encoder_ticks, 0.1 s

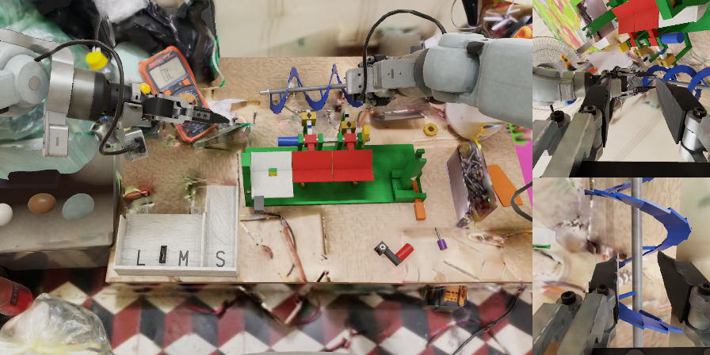R joints 12 64 -85 52 25 1 -15, 688 -113 78, 49 39 -78, 83 8 56, 30. L joints -17 -36 82 -75 79 -26 -45, 504 130 231, 12 -87 -49, 50 48 -72, 35. Camera 103 46 844, 44 1 -90, 1 -100 -1
2186,2778,1084,2642,2335,2057,1874,30,1854,1639,2976,1199,2942,1755,1538,35

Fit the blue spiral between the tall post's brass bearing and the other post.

2168,2810,1086,2586,2337,2079,1869,31,1854,1639,2976,1199,2942,1755,1538,36
